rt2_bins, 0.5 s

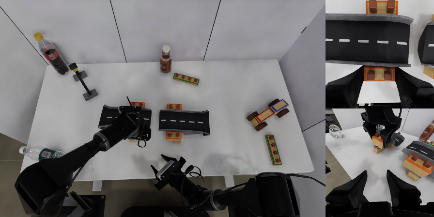R 152 25 49, 64 61 -47, 69 -72 1, 51. L 271 123 63, 23 0 -97, -4 -100 -1, 63. Camera 2 13 852, 43 -1 -90, -2 -100 0

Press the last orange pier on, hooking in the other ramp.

0 128 128 128 128 128 128 126 128 128 125 127 122 128 125
